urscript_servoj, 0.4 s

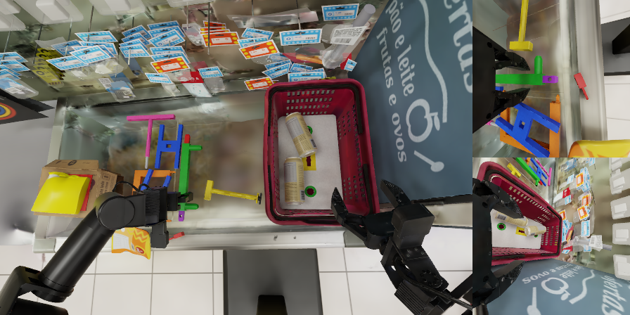R joints 26 -22 -16 -159 -51 70 -23, 373 -221 262, 80 12 -59, 16 -99 1, 103. L joints -25 57 -43 -96 -77 -54 -47, 373 309 19, 21 -1 -98, 4 100 0, 50. Camera 296 -6 882, 24 12 -96, -1 -99 -13
servoj([0.4505, -0.3919, -0.2830, -2.7811, -0.8867, 1.2262, -0.4035]) # right
rq_move(0) # right
servoj([-0.4334, 0.9916, -0.7448, -1.6774, -1.3496, -0.9417, -0.8161]) # left
rq_move(132) # left

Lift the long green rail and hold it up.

servoj([-0.4352, 0.9795, -0.7509, -1.6620, -1.3712, -0.9366, -0.8020]) # left
